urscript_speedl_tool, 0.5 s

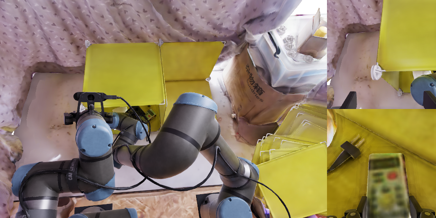R -63 1079 428, 43 83 36, 65 0 -76, 57. L -234 658 279, -34 77 54, 94 30 17, 88. Camera 1113, 5 91 42, 100 -5 0

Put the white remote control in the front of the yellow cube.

speedl(in_tool([0.000, 0.002, 0.001, 0.00, 0.00, 0.00]), a=5) # right
rq_move(0) # right
speedl(in_tool([0.000, 0.000, 0.000, 0.00, 0.00, 0.00]), a=5) # left
rq_move(0) # left
